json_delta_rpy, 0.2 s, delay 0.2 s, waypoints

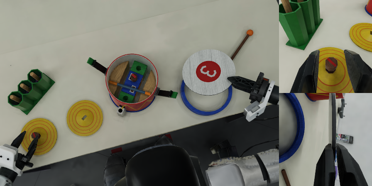R 231 -273 141, 63 72 -31, 26 18 95, 4. L 222 325 69, 77 -51 -38, -55 -83 1, 33. Camera 86 30 932, 21 -5 -98, -24 -97 0

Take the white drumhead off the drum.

{"right": {"position": {"x": -24.2, "y": -18.7, "z": -16.9}, "rotation": {"roll": -0.7, "pitch": -0.1, "yaw": 0.6}, "grip": 0.00}, "left": {"position": {"x": -0.4, "y": -0.2, "z": -0.4}, "rotation": {"roll": -0.2, "pitch": 0.1, "yaw": 0.1}, "grip": 0.42}}
